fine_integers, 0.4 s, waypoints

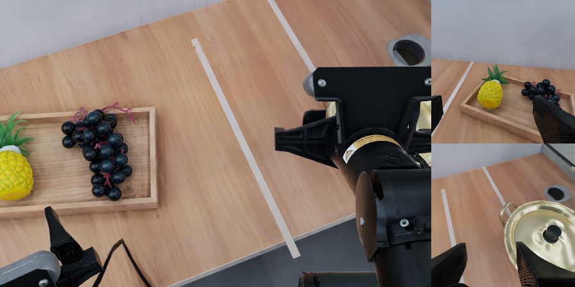R 187 -224 169, 69 -27 -67, -35 -94 1, 52. L 180 166 153, 96 7 -28, 9 -99 6, 92. Camera -30 8 654, 43 -16 -89, -34 -94 0
18725,-22436,16854,26983,-4869,11929,5179,17969,16645,15334,-24962,-1664,-18838,9240

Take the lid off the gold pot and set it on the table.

18178,-30761,16720,27572,-10200,5835,5116,17969,16645,15334,-24962,-1664,-18838,9240
